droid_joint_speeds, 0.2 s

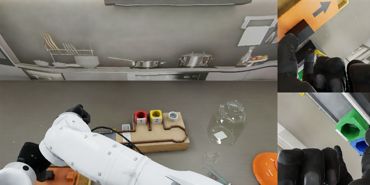R joints -48 -107 24 -54 -89 21 46, 491 196 108, -1 0 -100, -99 -15 1, 56, tips -33 -121 179, -35 -194 180, -13 -137 112, 2 -131 102, 13 -132 90. L joints 92 -22 -47 -123 74 36 -33, 364 269 88, 6 -1 -100, 100 6 6, 31, tips -1 130 183, -3 176 182, 2 139 117, 13 138 107, 27 128 86. Camera 73 -8 682, 73 0 -68, 1 -100 1

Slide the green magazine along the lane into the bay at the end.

[0.01, 0.00, 0.00, 0.00, 0.01, 0.00, 0.02, 0.36, 0.000, 0.000, 0.000, 0.000, 0.000, 0.000, 0.000, 0.000, 0.000, 0.000, 0.000, 0.000, 0.000, 0.000, 0.000, 0.00, 0.00, 0.00, 0.00, 0.00, 0.00, 0.00, 0.64, 0.000, 0.000, 0.000, 0.000, 0.000, 0.000, 0.000, 0.000, 0.000, 0.000, 0.000, 0.000, 0.000, 0.000, 0.000]
